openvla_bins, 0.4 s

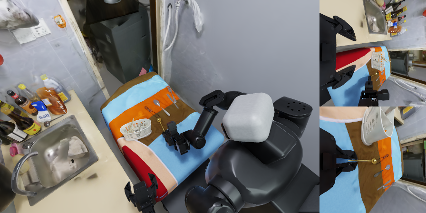R 37 178 1106, -32 -15 94, 90 -35 25, 6. L -106 351 791, -31 -29 91, 92 -31 22, 92. Camera 1032, 0 -55 -83

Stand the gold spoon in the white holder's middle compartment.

128 119 115 127 129 127 0 128 128 128 128 128 128 255
